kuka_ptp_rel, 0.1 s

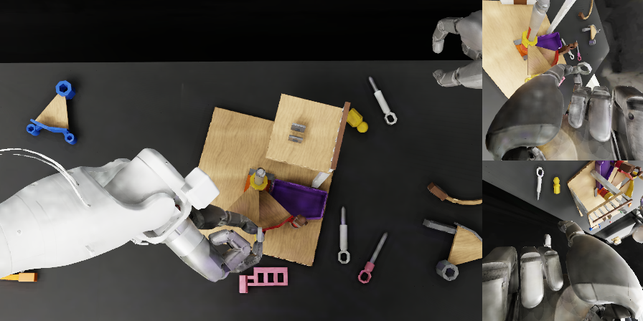R joints 101 -51 -16 70 -81 13 7, 583 -268 250, 2 26 -97, -100 6 0, 30, tips -50 -75 196, -46 -112 196, -26 -77 96, -8 -80 90, 10 -86 79. L joints 101 -42 -35 99 113 -55 -33, 312 9 171, 25 -85 -46, -96 -29 0, 9, tips -43 86 189, -42 103 190, -25 79 99, -6 81 93, 14 87 84. Camera 260 33 1030, 20 0 -98, 2 -100 0

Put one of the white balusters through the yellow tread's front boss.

R: GRIP(31.3)
L: PTP_REL {A1 1.39, A2 0.37, A3 -1.72, A4 0.40, A5 1.54, A6 0.80, A7 0.73}
L: GRIP(0.0)
